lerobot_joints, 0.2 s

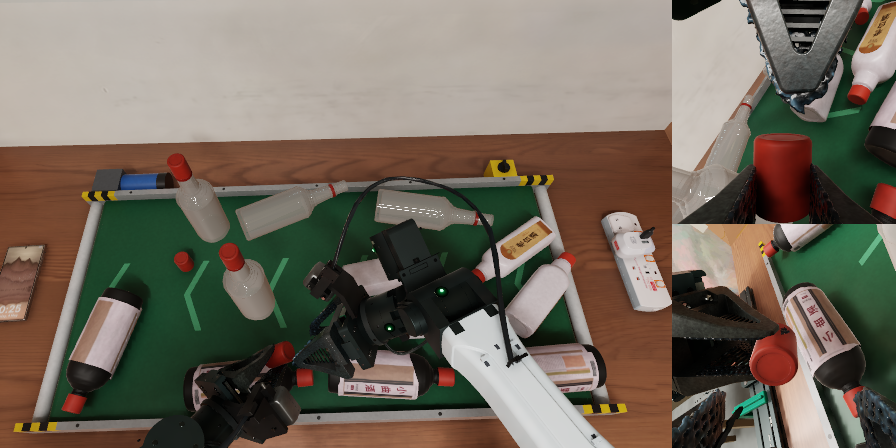R joints 25 85 67 -50 -57 -19, 224 11 234, -16 85 -51, 76 -22 -61, 69. L joints -52 33 22 -8 -14 35, 207 62 219, 76 -56 -32, -62 -50 -61, 28. Camera 78 -37 843, 48 1 -88, -1 -100 -2
{"right_j1.pos": 25.2, "right_j2.pos": 84.7, "right_j3.pos": 67.4, "right_j4.pos": -50.1, "right_j5.pos": -57.1, "right_j6.pos": -18.6, "right_grip.pos": 72, "left_j1.pos": -52.1, "left_j2.pos": 32.9, "left_j3.pos": 22.2, "left_j4.pos": -7.9, "left_j5.pos": -13.7, "left_j6.pos": 34.9, "left_grip.pos": 29}

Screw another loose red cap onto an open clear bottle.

{"right_j1.pos": 25.2, "right_j2.pos": 84.7, "right_j3.pos": 67.4, "right_j4.pos": -50.1, "right_j5.pos": -57.1, "right_j6.pos": -18.6, "right_grip.pos": 71, "left_j1.pos": -52.0, "left_j2.pos": 34.6, "left_j3.pos": 22.5, "left_j4.pos": -8.2, "left_j5.pos": -13.8, "left_j6.pos": 35.3, "left_grip.pos": 0}
